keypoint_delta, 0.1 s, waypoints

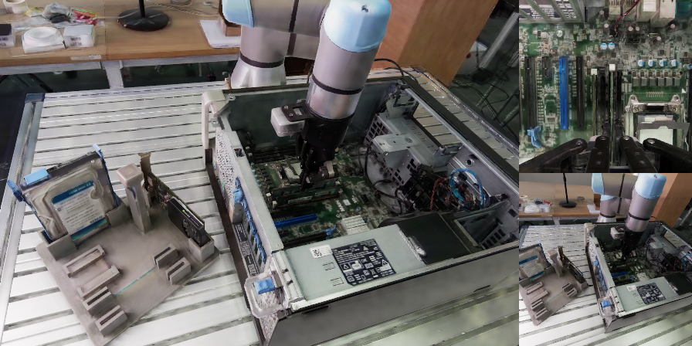R 139 446 423, 0 100 0, -31 0 95, 6. Camera 512, 8 71 70, 99 -11 0

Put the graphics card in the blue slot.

R500423501501500495499500504
